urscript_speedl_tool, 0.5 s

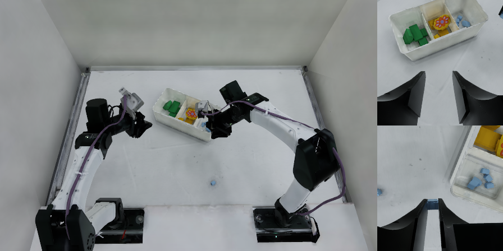R 93 832 463, -63 78 1, 6 4 100, 15. L -155 751 476, 70 36 62, 67 -2 -74, 41. Camera 969, 0 86 52, 100 0 0

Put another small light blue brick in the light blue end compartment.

speedl(in_tool([0.015, 0.127, 0.130, -0.27, 0.01, 0.32]), a=5) # right
rq_move(255) # right
speedl(in_tool([0.000, 0.000, 0.000, 0.00, 0.00, 0.00]), a=5) # left
rq_move(147) # left
